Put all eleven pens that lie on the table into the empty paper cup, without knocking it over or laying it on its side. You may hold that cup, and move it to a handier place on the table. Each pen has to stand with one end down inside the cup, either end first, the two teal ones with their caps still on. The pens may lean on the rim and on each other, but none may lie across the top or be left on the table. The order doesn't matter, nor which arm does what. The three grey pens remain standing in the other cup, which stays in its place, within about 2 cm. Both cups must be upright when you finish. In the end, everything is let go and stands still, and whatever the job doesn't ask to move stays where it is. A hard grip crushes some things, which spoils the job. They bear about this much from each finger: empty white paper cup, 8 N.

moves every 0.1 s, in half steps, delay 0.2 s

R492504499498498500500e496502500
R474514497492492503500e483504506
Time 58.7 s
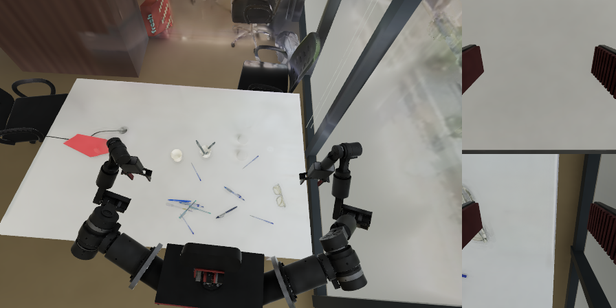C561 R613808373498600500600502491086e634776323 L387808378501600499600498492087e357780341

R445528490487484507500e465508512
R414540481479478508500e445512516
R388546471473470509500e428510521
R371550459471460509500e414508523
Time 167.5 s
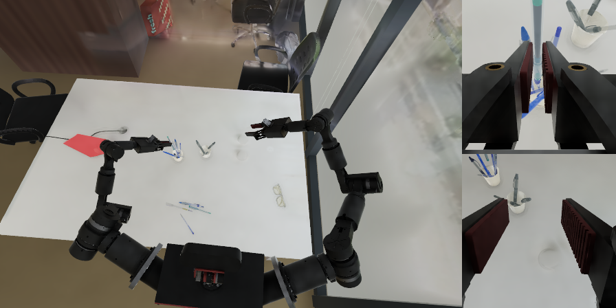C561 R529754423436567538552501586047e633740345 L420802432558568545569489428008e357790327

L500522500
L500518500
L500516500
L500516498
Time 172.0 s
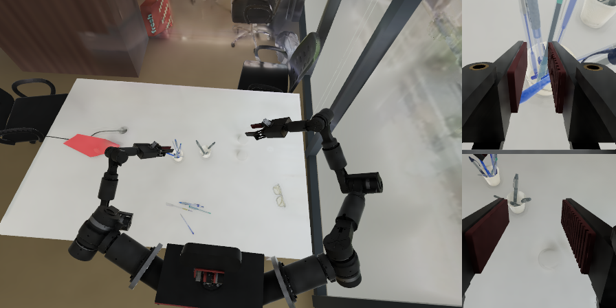C561 R529754423436567538552501586047e633740345 L418815431558568545569488429018e358793321

L486430499
L494420479505500506531
L504408457509500509531
L507406449513502511522
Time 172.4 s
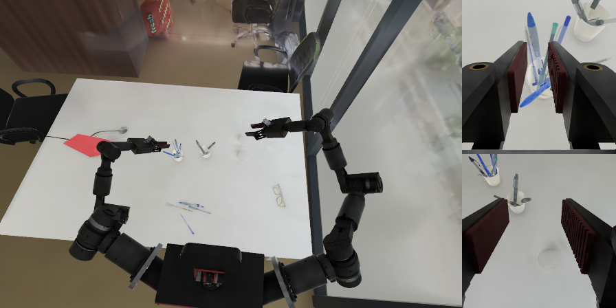C561 R529754423436567538552501586047e633740345 L416800430557568545570489429023e355789326

L507406447513502511505
L503446472507500507500
L501484494
hold
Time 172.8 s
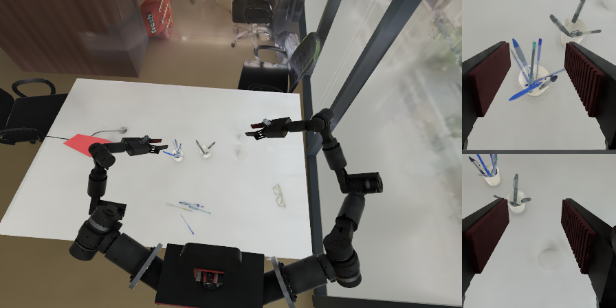C561 R529754423436567538552501586047e633740345 L417781420553568550570498428048e352785330

hold
hold
L514484480490514501500
L530468459482526502500
L536458456480528504500
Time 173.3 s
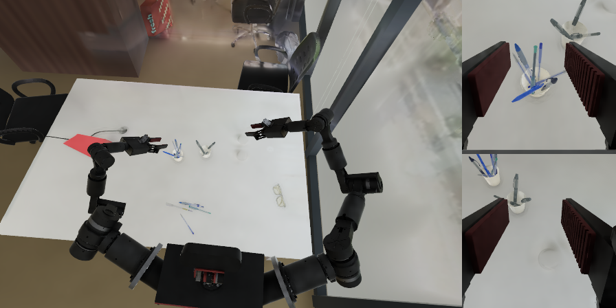C561 R529754423436567538552501586047e633740345 L417780419553570548568498427048e352783333

L534458458483528506500
L520472478490518503500
L506488495
hold
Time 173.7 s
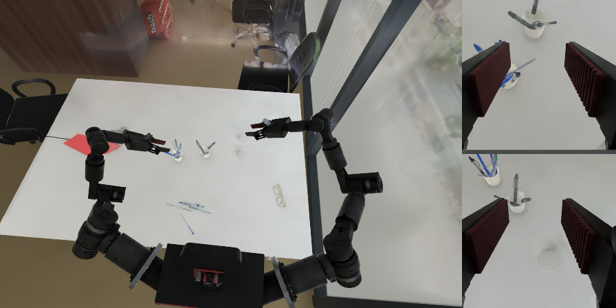C561 R529754423436567538552501586047e633740345 L424773410559576528553490416048e352773346

hold
L506504497e502502500
L521514492496506502500e511502505
L544528479492512503500e521502512
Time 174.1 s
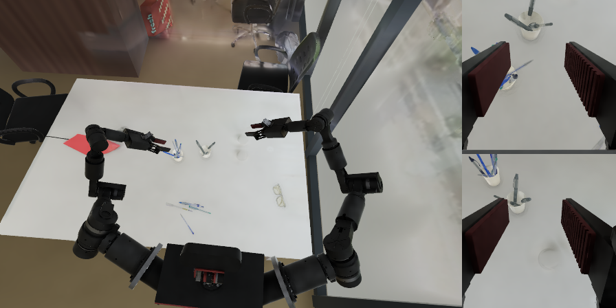C561 R529754423436567538552501586047e633740345 L425772410559576527552489415048e353771348

L567542467488516505500e534504515
L586554453483520510500e544502522
L598562440481526512500e557500524
L607568425481530514500e567500525
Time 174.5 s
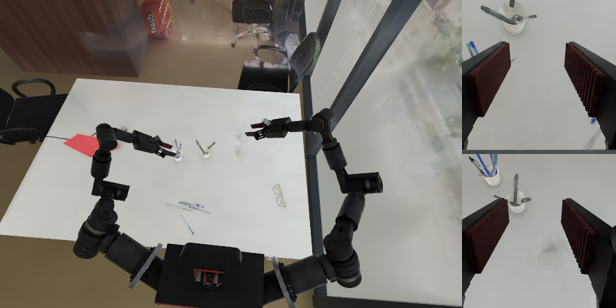C561 R529754423436567538552501586047e633740345 L434780405557580516545485412048e358772350

L612572412480532516500e575498525
L610576398480536520500e583494526
L605578389483538526500e593490525
L592578382485538530500e599484522
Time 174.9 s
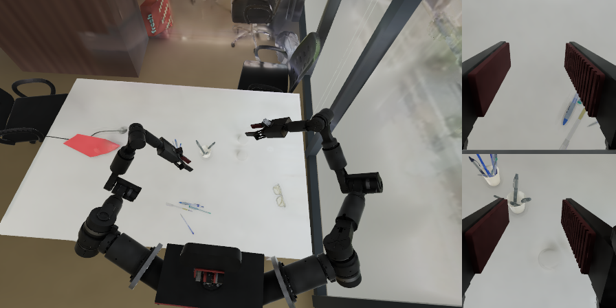C561 R529754423436567538552501586047e633740345 L457795388549587492527476407048e372771355

L578576379487538533500e602480518
L562576383492538535500e606478511
L545572391498538536500e607474505
L528568401502536538500e606470499
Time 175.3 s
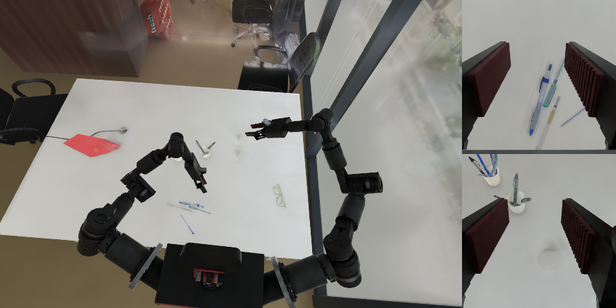C561 R529754423436567538552501586047e633740345 L475812364523593472508470405048e392768359

L513564414508532539500e606468491
L501558434514530541500e603466485
L491550453516528539500e598464480
L487540471520524536500e592464475
